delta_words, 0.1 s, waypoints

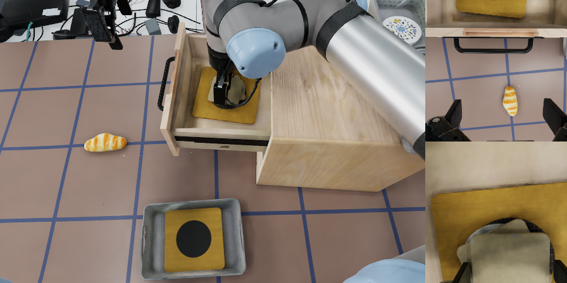R 6 583 412, 0 100 0, -23 0 -97, 89. L -195 383 419, 0 100 0, -8 0 -100, 88. Camera 807, -5 91 42, 100 5 0

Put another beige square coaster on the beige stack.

R up 2 ccw 1 close 16 L left 1 tipaway 0 open 1
